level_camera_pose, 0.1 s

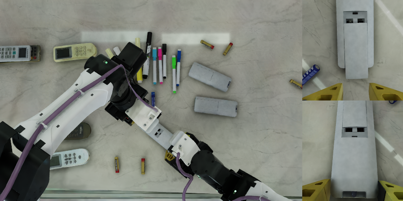R 57 832 35, -58 67 47, 63 1 77, 44. L -48 796 122, 29 93 -24, -63 -1 -77, 24. Camera 847, -1 98 20, 100 1 0
R514708259442567547563501577044 L488699280529593476437499423024

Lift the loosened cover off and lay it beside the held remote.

R514708259442566547563501577034 L488703281529593476437500422040
